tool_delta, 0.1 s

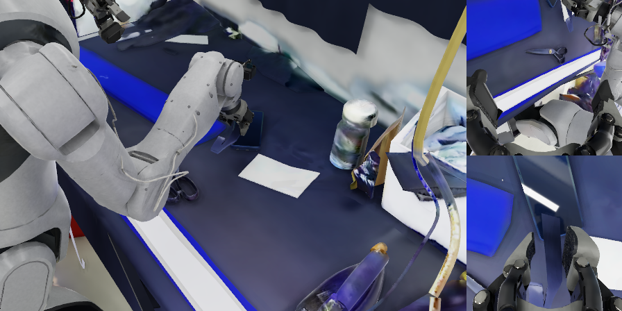R 22 792 1093, 21 85 48, 92 0 -40, 34. L -270 622 1250, 67 65 -37, 37 -72 -59, 111. Camera 865, 1 63 77, 100 -1 0

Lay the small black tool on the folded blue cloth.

R505476508506500490466 L495497493495494494494
